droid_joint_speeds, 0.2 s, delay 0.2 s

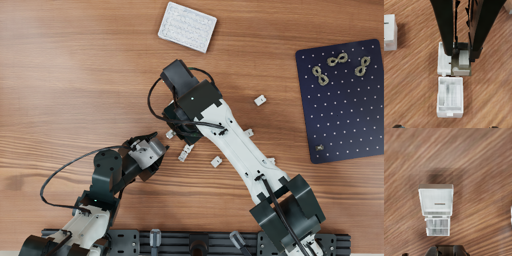R joints 39 130 100 -64 -24 85, 288 60 48, -29 30 -91, -74 -67 1, 10. L joints -14 93 7 46 29 20, 255 107 29, 55 -61 -57, -74 -67 1, 34. Camera 294 17 894, 0 1 -100, 2 -100 -1

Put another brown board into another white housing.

[0.00, 0.00, 0.00, 0.00, 0.00, 0.00, 0.94, -0.15, 0.35, 0.11, 0.29, -0.12, -0.10, 0.65]
